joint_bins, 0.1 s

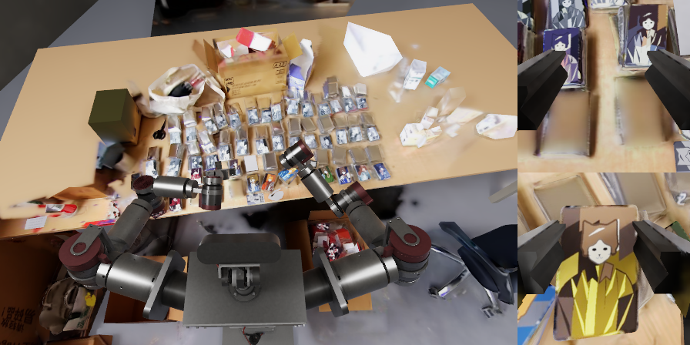R joints 160 -92 -115 -54 -8 105 45, 562 -265 72, 47 -38 -80, -34 -91 23, 47. L joints 13 90 -11 -87 -41 103 -100, 486 138 131, 56 6 -82, 10 -99 0, 57. Camera -142 -46 1216, 50 1 -87, -1 -100 -2

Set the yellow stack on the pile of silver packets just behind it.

125 130 137 122 127 122 108 8 128 128 128 128 128 128 128 180
